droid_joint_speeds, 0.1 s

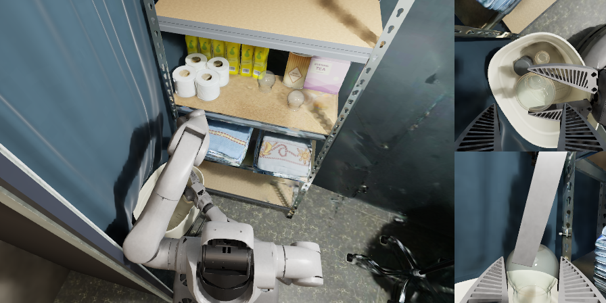R joints -47 -10 -57 -91 9 4 -15, 485 268 344, 75 66 -4, 67 -75 -1, 85. L joints -84 -23 -173 -89 -132 37 -40, 482 276 394, -8 29 -95, -73 -66 -14, 105. Camera -182 -8 1538, 56 3 -83, 6 -100 1

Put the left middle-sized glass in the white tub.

[-0.02, -0.07, 0.03, -0.48, 0.03, -0.40, -0.03, 0.34, 0.00, 0.00, 0.00, 0.00, 0.00, 0.00, 0.00, 0.12]
